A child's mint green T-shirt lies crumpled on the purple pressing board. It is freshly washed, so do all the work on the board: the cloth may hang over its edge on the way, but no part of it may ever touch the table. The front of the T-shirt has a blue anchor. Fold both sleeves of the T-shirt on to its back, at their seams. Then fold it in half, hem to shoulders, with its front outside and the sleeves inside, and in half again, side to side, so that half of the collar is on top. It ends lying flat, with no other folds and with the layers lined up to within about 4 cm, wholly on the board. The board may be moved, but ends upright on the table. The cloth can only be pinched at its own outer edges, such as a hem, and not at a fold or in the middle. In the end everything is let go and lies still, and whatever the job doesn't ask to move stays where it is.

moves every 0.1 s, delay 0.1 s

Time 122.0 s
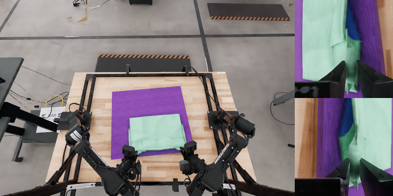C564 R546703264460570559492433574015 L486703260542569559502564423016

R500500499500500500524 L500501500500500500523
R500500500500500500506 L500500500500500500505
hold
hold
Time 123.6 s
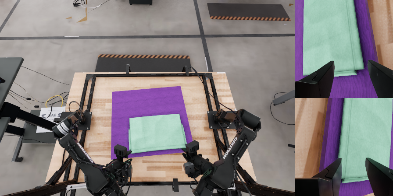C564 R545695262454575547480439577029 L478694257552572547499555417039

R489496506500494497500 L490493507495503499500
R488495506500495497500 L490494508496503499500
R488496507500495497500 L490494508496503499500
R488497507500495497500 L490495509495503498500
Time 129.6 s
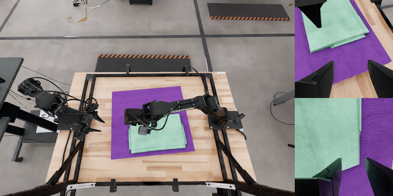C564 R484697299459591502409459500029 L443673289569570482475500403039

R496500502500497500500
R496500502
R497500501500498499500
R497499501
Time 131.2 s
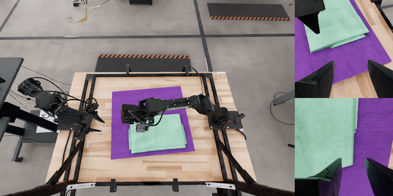C564 R480698301460592498409460493029 L443673289569570482475500403039

hold
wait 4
R496503500
R492508500500501501500
R491510499
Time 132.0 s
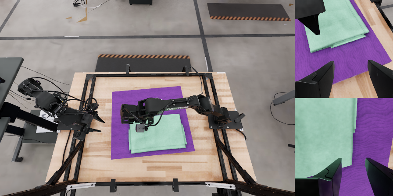C564 R479700301460591498409459493029 L443673289569570482475500403039

R492510500500502501500
R493508499
R493508500499502501500
R496504499
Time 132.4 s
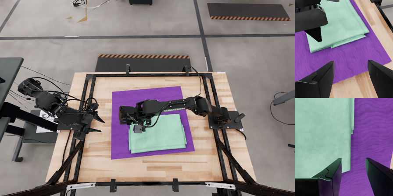C564 R476703301458591499409458495029 L443673289569570482475500403039

R497504500
R497505500
R496506500
R496506500
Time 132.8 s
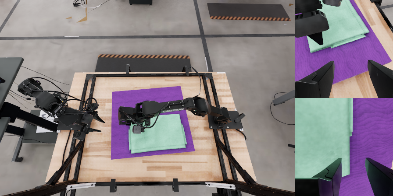C564 R474706301458591499409458496029 L443673289569570482475500403039

R496504499500501501500
R497505500
R497504499
R498504500
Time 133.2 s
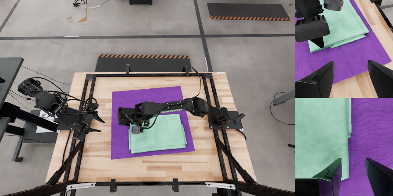C564 R473707301457590499410457497029 L443673289569570482475500403039

R498503500
R498502500
R498502500
R498503500
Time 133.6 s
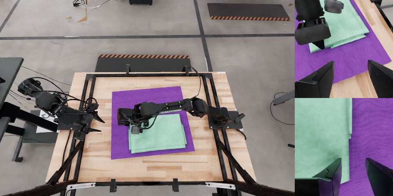C564 R472708301457590499410457497029 L443673289569570482475500403039

R498502500
R499503500
R499502500
R499503500
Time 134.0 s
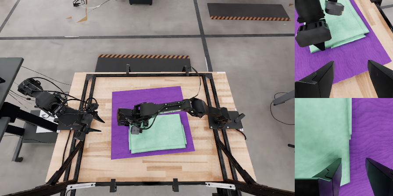C564 R472709301457590499410457497029 L443673289569570482475500403039

R499503500
R498502500
R499503500
R499503500
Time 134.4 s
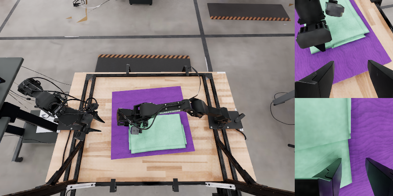C564 R471710301457590499410457497028 L443673289569570482475500403039

R499503500
R499503500
R500503500500500500471
R501503500500500500471
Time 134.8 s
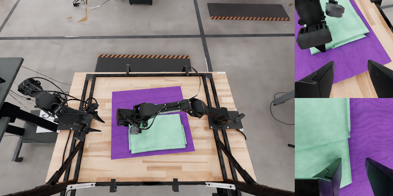C564 R471710301457590499410457497017 L443673289569570482475500403039

R501502501500501500484
R500500500500500500488
R500502500500500500488
R500500500500500500488
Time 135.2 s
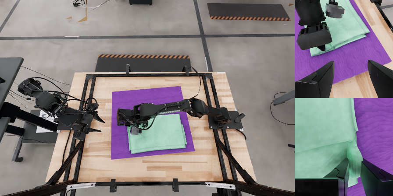C564 R471711301457590499410457498013 L443673289569570482475500403039

hold
hold
hold
hold
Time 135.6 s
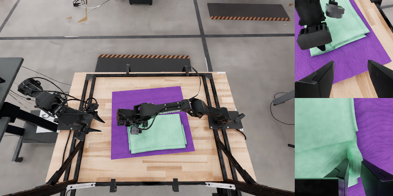C564 R471711301457590499410457498012 L443673289569570482475500403039

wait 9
R501494500
R503488500500499501490
R504485501
R503484501500499502490
R503483500500499503490
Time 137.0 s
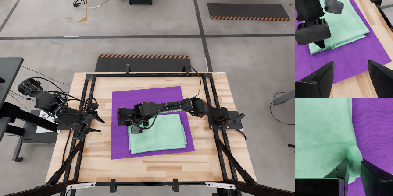C564 R473706301456590498410456496012 L443673289569570482475500403039

R503484500
R503483500500499502490
R502485500
R503486500
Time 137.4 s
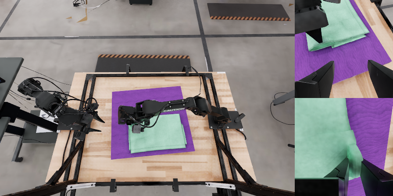C564 R474700301455589498411455495012 L443673289569570482475500403039

R505485501500499502490
R506483501
R506484500
R505484501500500501490
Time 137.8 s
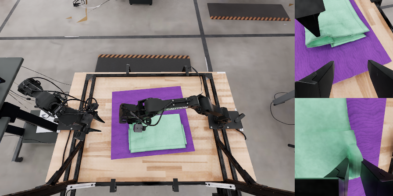C564 R476696301454589498412454494012 L443673289569570482475500403039

R505484500500499502490
R506483500
R505488501
R506488501
